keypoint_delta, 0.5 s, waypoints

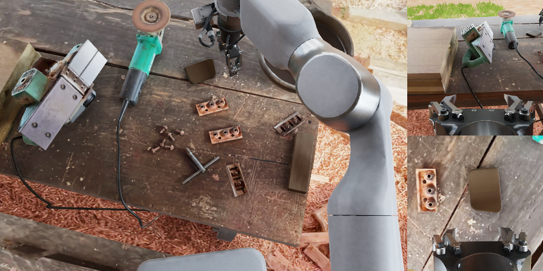R 65 852 556, 0 100 1, -29 -1 96, 76. L -474 731 113, 20 59 78, 97 2 -26, 88. Camera 885, 0 93 37, 100 0 0

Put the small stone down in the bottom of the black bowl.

R433504492506502502485498504
